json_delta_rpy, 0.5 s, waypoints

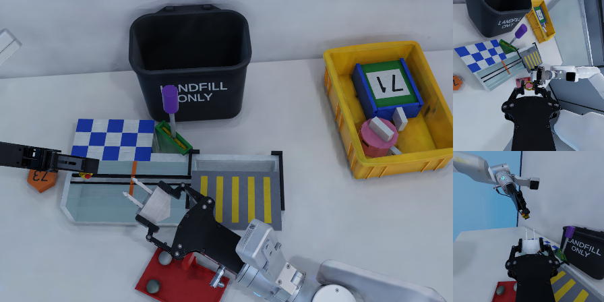R 476 59 144, 51 83 21, 83 -54 14, 46. L 505 146 217, 19 -74 -65, -45 -65 61, 23. Camera 203 -19 744, 51 -2 -86, -4 -100 0

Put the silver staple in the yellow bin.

{"right": {"position": {"x": -2.0, "y": 20.2, "z": 9.4}, "rotation": {"roll": 1.3, "pitch": -3.0, "yaw": 1.5}, "grip": 0.00}, "left": {"position": {"x": -2.2, "y": -8.7, "z": -4.9}, "rotation": {"roll": -1.2, "pitch": 0.4, "yaw": -0.4}, "grip": 0.00}}
